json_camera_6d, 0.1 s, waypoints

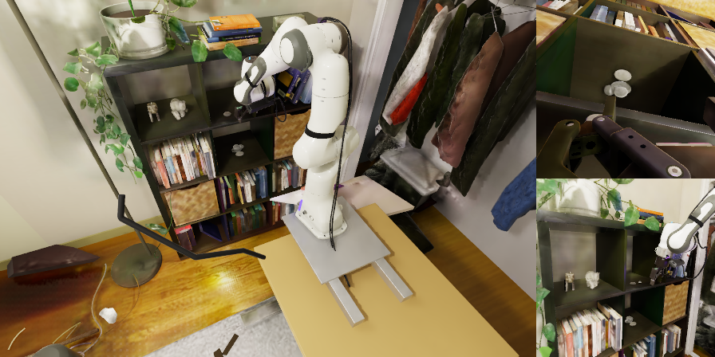R -108 -307 1486, -14 55 83, -81 42 -41, 80. Camera 1211, 0 -71 -70
{"arm": {"position": [-0.108, -0.307, 1.486], "rotation": [0.572, 0.725, -0.384, -0.809, 0.421, -0.411], "gripper": 0.080}}

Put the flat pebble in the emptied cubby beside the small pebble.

{"arm": {"position": [-0.081, -0.268, 1.496], "rotation": [0.580, 0.728, -0.366, -0.799, 0.419, -0.431], "gripper": 0.080}}
